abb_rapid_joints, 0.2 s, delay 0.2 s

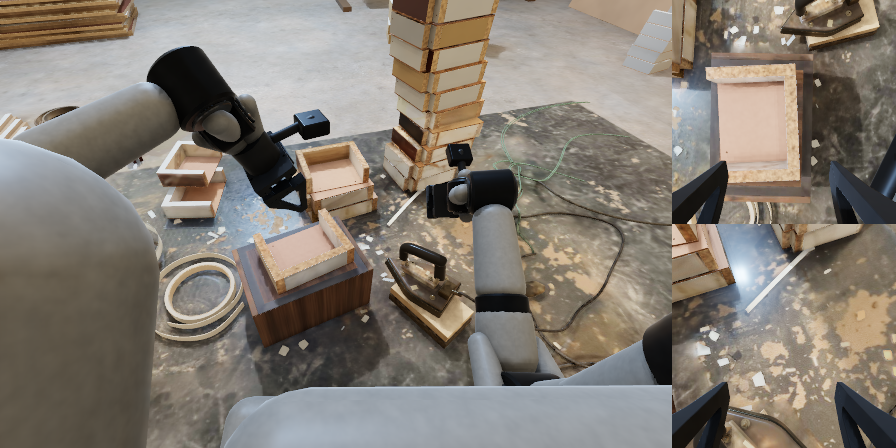R joints 4 -7 -2 -118 -21 72 -15, 604 -177 243, 69 1 -73, 3 -100 1, 66. L joints -37 60 -30 -132 26 68 -47, 486 133 376, 20 -38 -90, -90 -43 -1, 63. Torso joints 23. Base. Camera 65 61 741, 69 0 -72, 0 -100 -1
T_ROB_R: MoveAbsJ [4.1,-6.6,-1.6,-118.2,-20.6,72.1,-14.6], vmax, fine, tool0;
T_ROB_R: g_MoveTo 66.4;
T_ROB_L: MoveAbsJ [-37.3,59.7,-30.4,-131.9,26.4,67.8,-46.5], vmax, fine, tool0;
T_ROB_L: g_MoveTo 62.9;
Set_torso [23.4];
Set_base [0.0,0.0,0.0];

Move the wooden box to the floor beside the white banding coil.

T_ROB_R: MoveAbsJ [8.3,2.8,-5.9,-127.4,-18.5,75.6,-20.4], vmax, fine, tool0;
T_ROB_R: g_MoveTo 65.9;
T_ROB_L: MoveAbsJ [-36.0,56.3,-35.0,-130.4,23.3,69.2,-43.5], vmax, fine, tool0;
T_ROB_L: g_MoveTo 62.5;
Set_base [0.1,0.0,0.0];
